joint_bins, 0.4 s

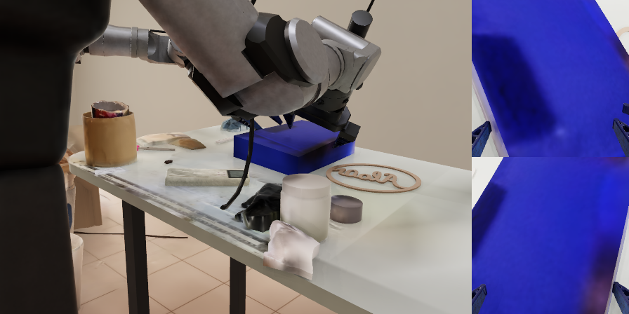R joints -48 -20 10 -68 -53 59 -98, 584 -59 66, 55 56 -62, 44 -83 -35, 103. L joints -54 40 -43 -70 76 39 80, 576 61 68, 53 -57 -62, -38 -82 42, 103. Camera -214 -641 283, 67 69 -27, 72 -69 1

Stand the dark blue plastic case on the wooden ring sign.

125 120 133 115 125 136 142 255 124 136 129 115 125 135 115 255
